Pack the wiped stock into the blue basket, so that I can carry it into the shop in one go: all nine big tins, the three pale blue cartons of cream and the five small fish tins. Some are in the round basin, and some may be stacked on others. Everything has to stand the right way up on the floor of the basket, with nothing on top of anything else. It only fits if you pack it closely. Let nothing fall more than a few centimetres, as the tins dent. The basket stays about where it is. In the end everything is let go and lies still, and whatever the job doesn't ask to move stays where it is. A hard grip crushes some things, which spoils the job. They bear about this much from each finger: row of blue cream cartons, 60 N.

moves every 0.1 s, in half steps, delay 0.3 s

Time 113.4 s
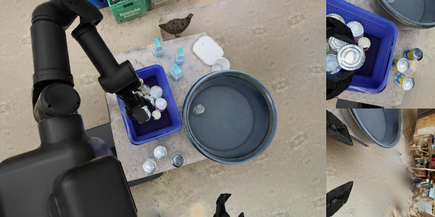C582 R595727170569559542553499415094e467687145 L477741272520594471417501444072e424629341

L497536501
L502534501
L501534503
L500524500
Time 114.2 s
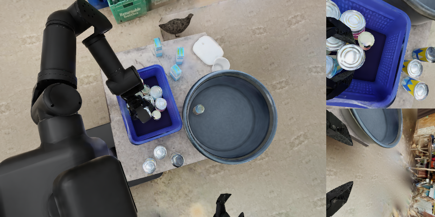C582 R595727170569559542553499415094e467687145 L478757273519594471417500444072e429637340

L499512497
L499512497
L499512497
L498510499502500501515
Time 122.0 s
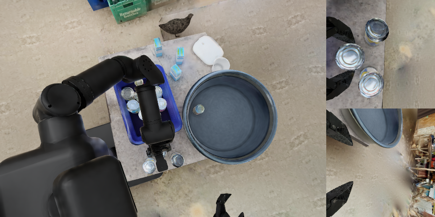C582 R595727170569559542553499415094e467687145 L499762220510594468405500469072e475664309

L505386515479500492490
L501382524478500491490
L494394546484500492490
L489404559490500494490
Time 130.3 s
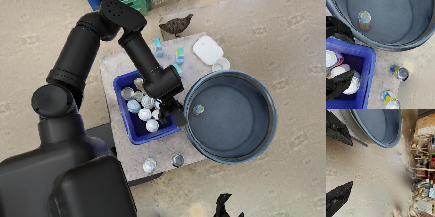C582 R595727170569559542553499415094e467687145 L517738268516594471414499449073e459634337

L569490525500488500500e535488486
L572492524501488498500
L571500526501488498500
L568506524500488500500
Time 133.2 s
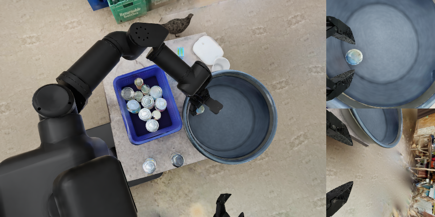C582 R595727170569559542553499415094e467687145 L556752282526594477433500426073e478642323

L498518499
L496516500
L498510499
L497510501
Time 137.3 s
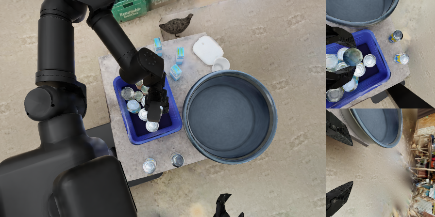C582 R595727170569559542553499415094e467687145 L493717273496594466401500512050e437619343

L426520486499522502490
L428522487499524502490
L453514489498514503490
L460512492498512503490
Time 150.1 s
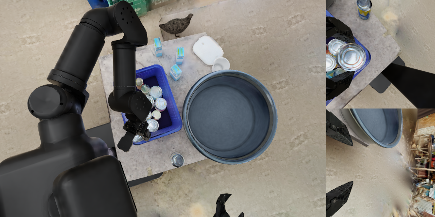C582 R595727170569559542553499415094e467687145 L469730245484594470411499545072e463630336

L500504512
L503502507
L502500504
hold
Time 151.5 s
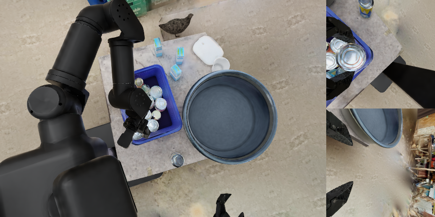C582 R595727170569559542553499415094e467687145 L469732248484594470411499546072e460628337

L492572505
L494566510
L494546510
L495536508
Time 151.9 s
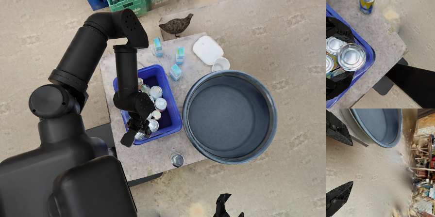C582 R595727170569559542553499415094e467687145 L469745248485594470411500546072e464634335

L496534507
L496534510
L496522507
L496518502
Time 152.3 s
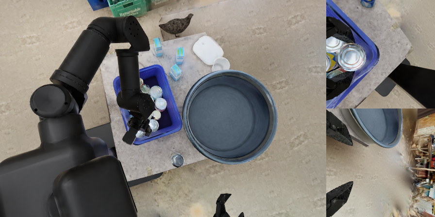C582 R595727170569559542553499415094e467687145 L469754250484594470411500546072e464638333

L498518499
L497518498
L499514497
L499510497
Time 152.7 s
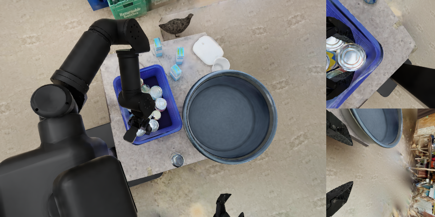C582 R595727170569559542553499415094e467687145 L469758252484594470411500546072e464640332

L499510497
L499512497
L499510497
L499506497498502499514
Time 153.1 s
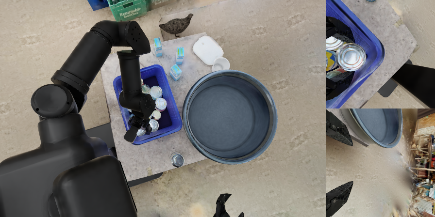C582 R595727170569559542553499415094e467687145 L468761252484594470411499546072e465641332

L500504496498502499507
L499504497500500500505
L499504502
L499504502
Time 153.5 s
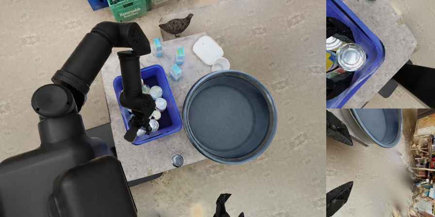C582 R595727170569559542553499415094e467687145 L469762251484594469412500547075e465642331

hold
hold
hold
hold
hold
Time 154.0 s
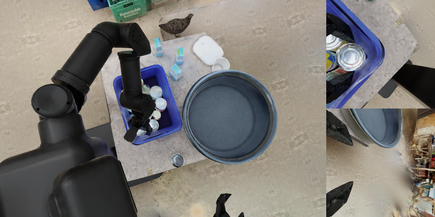C582 R595727170569559542553499415094e467687145 L468763251484594469412500547079e465642331

L500490500
L500478500
L500458500
L501446503
L514444492497486501500
L527450484494472501500
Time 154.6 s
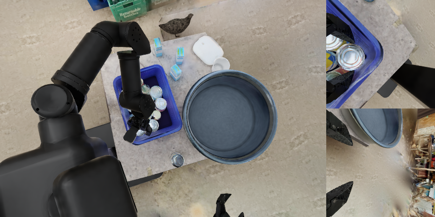C582 R595727170569559542553499415094e467687145 L468761251484594469412500547079e465641331

L544464471492466502516
L550476463489464502516
L556486460488464500513
L555494462488462500506
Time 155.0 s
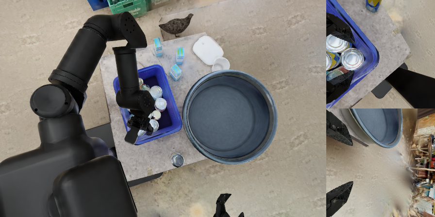C582 R595727170569559542553499415094e467687145 L471750249486593466406499535080e461638335

L553498460489462502500
L553500460490462501500
L556500457491464499500
L551504457491464499500
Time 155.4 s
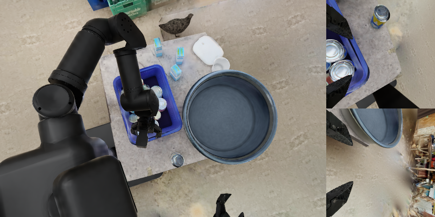C582 R595727170569559542553499415094e467687145 L482748241496590456400500509095e459642334

L556504457496462500500
L552506459497462501500
L553506453500462500500
L551510457503462502500
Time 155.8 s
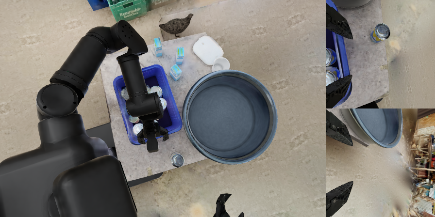C582 R595727170569559542553499415094e467687145 L493748233509587452402500481095e460649330

L552506452505464503500
L554508456507464504500
L552510455506464506500e528552426
L551512457507462507500e527546420
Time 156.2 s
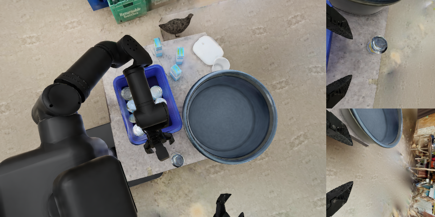C582 R595727170569559542553499415094e467687145 L504750225521588458411500454095e463660320

L549512464507466507500
L539510465505472508500
L532512475504476505500
L517506485502488504500
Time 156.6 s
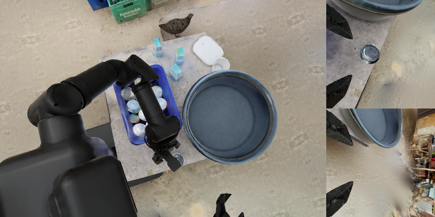C582 R595727170569559542553499415094e467687145 L514752217528591470426500433095e468670306

L512508489501490503500
L518508490502488501500
L515508488501488503500
L512506489499490502500
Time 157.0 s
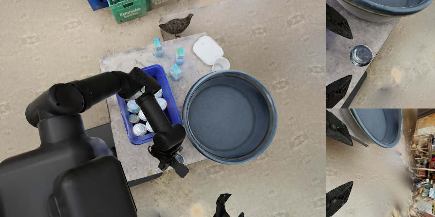C582 R595727170569559542553499415094e467687145 L519754213528593476436500423095e470675296

L513504491500490500500
L510504492502492501500
L508504491499492502500
L510504492500492500500e510496495
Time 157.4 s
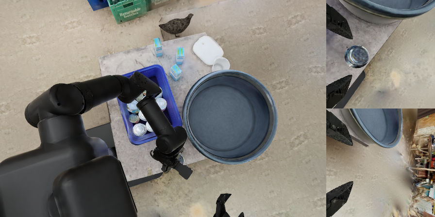C582 R595727170569559542553499415094e467687145 L522756211529594479442500419095e471676292

L508504495500494500500e512494496
L508502498
L506500502
hold
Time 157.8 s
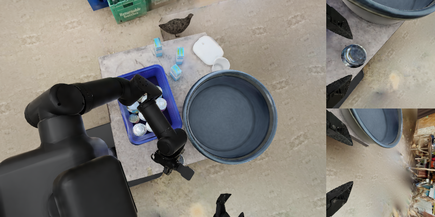C582 R595727170569559542553499415094e467687145 L523757209529594481446500416095e471677290

hold
hold
hold
hold
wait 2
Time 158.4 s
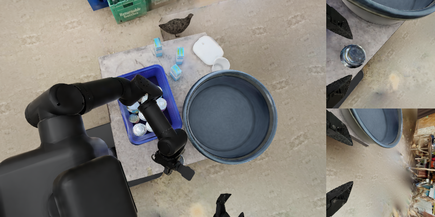C582 R595727170569559542553499415094e467687145 L524757209529594481447500415095e472676289

L500510500
L500520500
L499520502
L497516501
L497514501
L496516500
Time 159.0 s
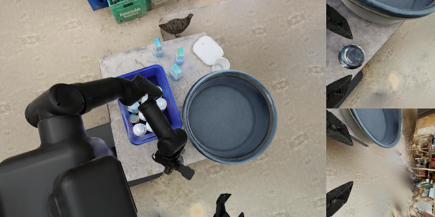C582 R595727170569559542553499415094e467687145 L525759209530594481447500416095e472676289

L496516500
L496510500
L497508498e509494501
L497510498e510494499
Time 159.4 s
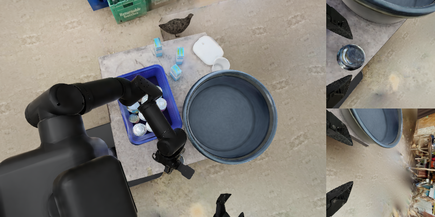C582 R595727170569559542553499415094e467687145 L525761210530594481447500416095e472676289

L499508502502500501460
L501502503502500501460
L500498500500500500460
L499500502500500500460
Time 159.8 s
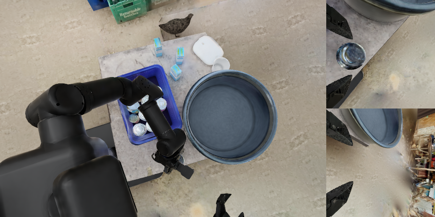C582 R595727170569559542553499415094e467687145 L524763209529594481447500415093e473676289

L499500502500500500460
L499500502500500500460
L497478508498500499460
L497458512
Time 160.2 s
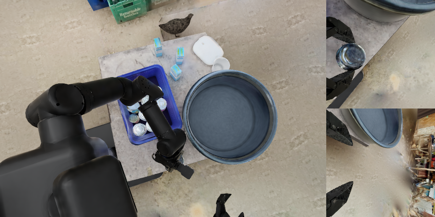C582 R595727170569559542553499415094e467687145 L524763209529594481447500415072e473676289

L496434528495500492490
L497418543492500486490
L490412560491500485490
L485412564489502484490
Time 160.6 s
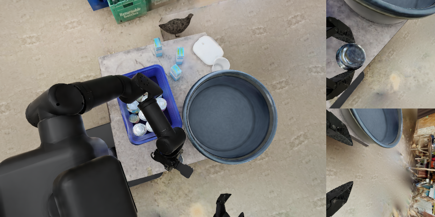C582 R595727170569559542553499415094e467687145 L523758211530594481446500416072e471675293

L484414570490500486490e459448599
L483418575493500489490e459438595
L485422580497502493490
L485424583
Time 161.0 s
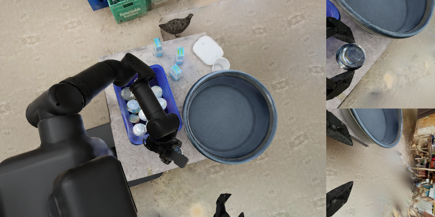C582 R595727170569559542553499415094e467687145 L521743222538589475445500416072e464671308

L491436577503500499490
L493450567506500502490
L492460561506500506490
L494466562506500506490
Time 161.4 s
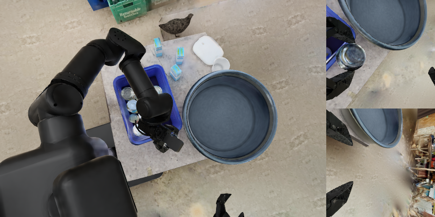C582 R595727170569559542553499415094e467687145 L515727239540588472445499417072e455657326

L495476568507500504490
L492486566506500506490
L495494542
L500510531505498503490e496480510
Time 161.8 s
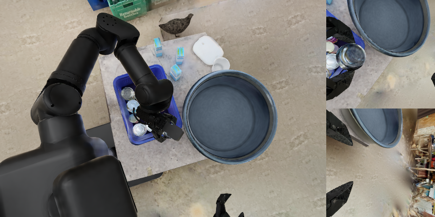C582 R595727170569559542553499415094e467687145 L512721251535590475444499417072e452648333

L496524528504500505490e498486506
L499526532505500503490
L500514519
L498514506
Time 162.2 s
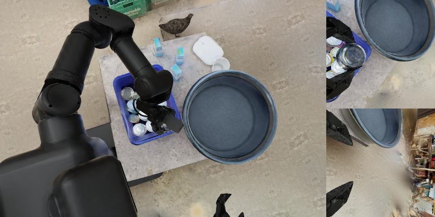C582 R595727170569559542553499415094e467687145 L510721259532592478444499417072e449644336

L498520503501500503490
L500522504
L500516500
L498512499
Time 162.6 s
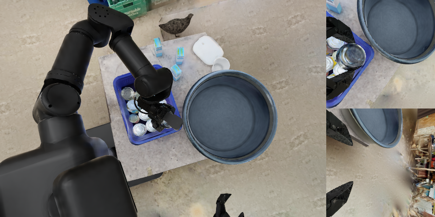C582 R595727170569559542553499415094e467687145 L509725263530593480444500417072e448643337

L501512498
L502512501501498503490
L500510500
L501508498
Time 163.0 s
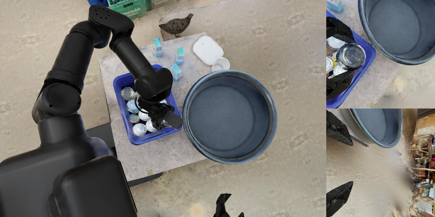C582 R595727170569559542553499415094e467687145 L509729264529594480444500417072e448644336

L503506499
L502502497
L502500497
L502498497
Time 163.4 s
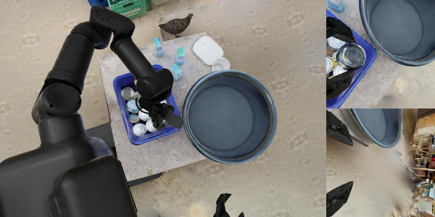C582 R595727170569559542553499415094e467687145 L509731264528594481445500417072e448645336

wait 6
L500528500
L500556500
L492572502
L489574498
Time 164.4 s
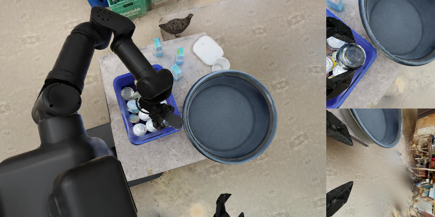C582 R595727170569559542553499415094e467687145 L509731264528594481445500417072e448645336

L491572499
L488566500
L490546501
L493538500
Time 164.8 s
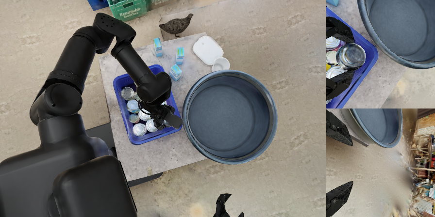C582 R595727170569559542553499415094e467687145 L510745264529594481445500417072e448650333

L496534500
L493534500
L494522501
L496518500
